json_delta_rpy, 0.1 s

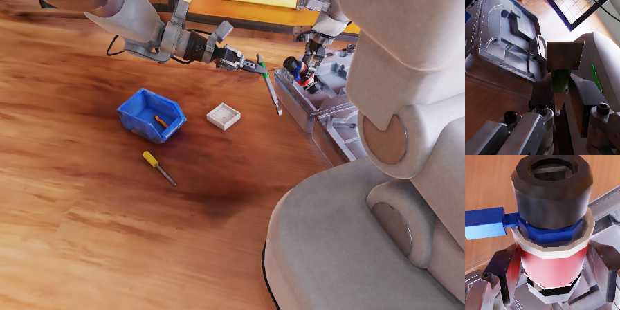R 409 -68 178, 15 23 -96, 90 -44 3, 52. L 321 115 305, -46 -83 -32, -70 11 70, 14. Camera -350 484 867, 60 -26 -75, -40 -92 0

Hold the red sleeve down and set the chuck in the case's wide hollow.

{"right": {"position": {"x": 3.3, "y": -5.7, "z": 0.8}, "rotation": {"roll": -0.9, "pitch": 0.1, "yaw": 0.2}, "grip": 0.11}, "left": {"position": {"x": -0.2, "y": -1.5, "z": -0.5}, "rotation": {"roll": 0.2, "pitch": 0.6, "yaw": 0.3}, "grip": 0.00}}
